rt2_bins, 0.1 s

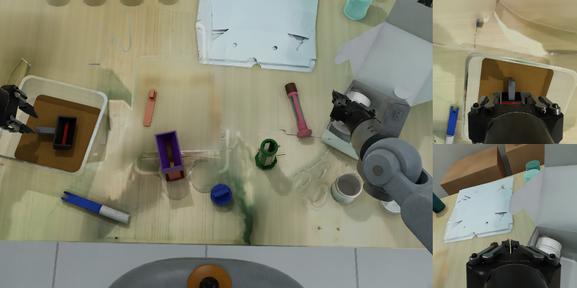R 592 -259 131, 74 19 -65, -4 -95 -32, 3. L 525 402 71, -1 -25 -97, 100 -5 0, 37. Camera 91 -19 1251, 32 1 -95, 3 -100 0

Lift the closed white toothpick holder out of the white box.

0 129 122 125 130 134 116 255 128 128 128 128 128 128 165
